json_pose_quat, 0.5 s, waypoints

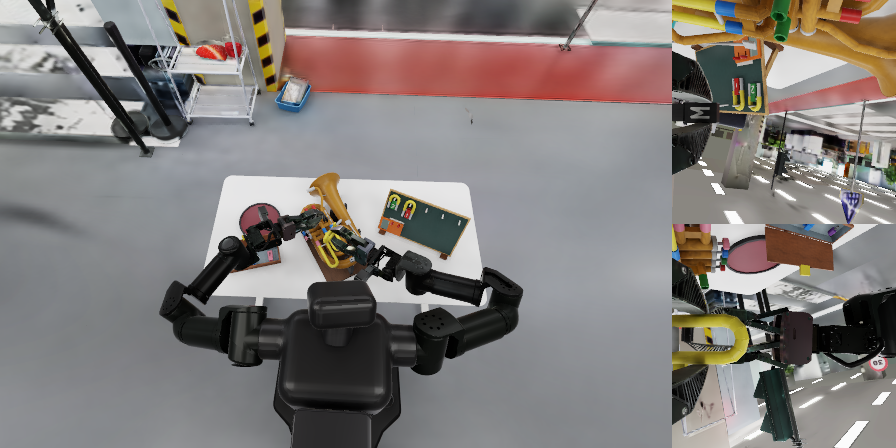R 409 39 290, 52 85 -10, 25 -4 97, 46. L 493 86 266, 51 -84 -20, 26 -7 96, 19. Camera -147 -10 1415, 47 3 -88, 5 -100 -1
{"right": {"position": [0.409, 0.039, 0.290], "rotation": [0.103, 0.284, 0.686, 0.662], "gripper": 0.046}, "left": {"position": [0.493, 0.086, 0.266], "rotation": [0.622, 0.723, 0.278, 0.111], "gripper": 0.019}}

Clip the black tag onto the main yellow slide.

{"right": {"gripper": 0.032}, "left": {"position": [0.471, 0.064, 0.274], "rotation": [0.629, 0.718, 0.277, 0.113], "gripper": 0.006}}
